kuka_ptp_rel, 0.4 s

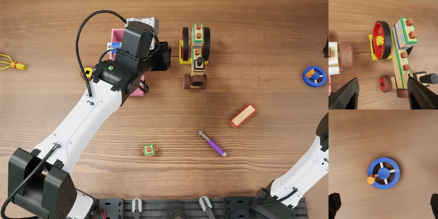R joints -31 125 120 -64 -6 -19, 435 -505 170, 34 -10 -94, -21 -98 3, 91. L joints -27 94 77 -23 3 -26, 419 31 230, 65 -39 -65, -17 -91 37, 50. Camera 20 23 905, 32 0 -95, -2 -100 -1

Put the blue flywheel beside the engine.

R: PTP_REL {A1 -0.67, A2 1.56, A3 -5.98, A4 4.42, A5 -0.24, A6 -0.67}
R: GRIP(91.8)
L: GRIP(50.1)
